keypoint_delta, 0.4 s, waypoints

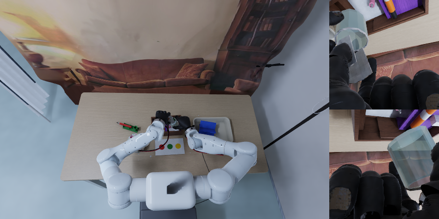R 87 1258 603, -79 59 20, -17 11 -98, 55, tips -7 -110 196, 0 -178 198, -5 -135 119, 4 -134 105, 26 -135 103. L 25 1174 591, 59 81 9, -12 -2 99, 36, tips 11 128 194, 17 176 191, -2 143 106, 14 142 90, 39 133 86. Camera 1410, 0 87 50, 100 0 0

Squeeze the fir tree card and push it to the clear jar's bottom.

R500500500498502487502499512i500500500m500500500 L500514499500501498503498509t500500500i500500500
